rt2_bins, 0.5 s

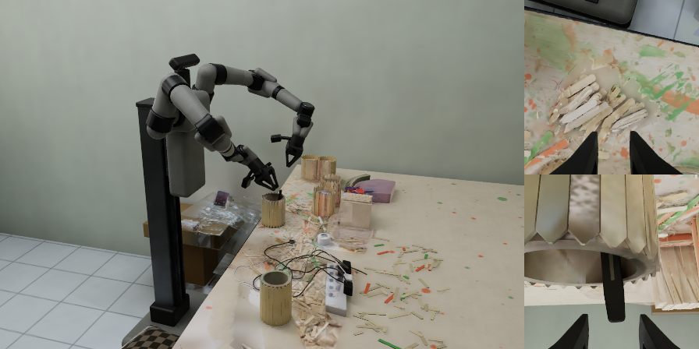R 350 42 151, 72 -6 -69, 10 100 2, 27. L 359 209 196, -29 -8 -95, -28 96 1, 17. Camera 909 -1657 857, -32 88 -34, 94 34 0

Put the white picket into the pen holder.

0 121 121 157 134 185 128 176 128 128 128 128 128 128 203
